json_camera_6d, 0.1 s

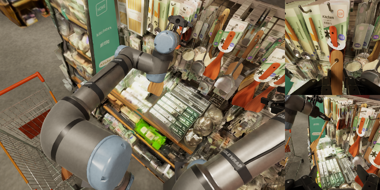R 442 -4 566, -44 -32 84, 86 -42 29, 88. L 166 -286 834, 29 -34 90, 91 39 -14, 27. Camera 1884, 1 -55 -84
{"right": {"position": [0.442, -0.004, 0.566], "rotation": [-0.263, -0.849, -0.458, 0.857, -0.423, 0.293], "gripper": 0.088}, "left": {"position": [0.166, -0.286, 0.834], "rotation": [0.304, -0.854, -0.422, 0.907, 0.394, -0.145], "gripper": 0.027}}

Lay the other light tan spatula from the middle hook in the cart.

{"right": {"position": [0.442, -0.004, 0.566], "rotation": [-0.263, -0.849, -0.458, 0.857, -0.424, 0.293], "gripper": 0.088}, "left": {"position": [0.073, -0.309, 0.909], "rotation": [0.292, -0.902, -0.319, 0.945, 0.324, -0.051], "gripper": 0.000}}
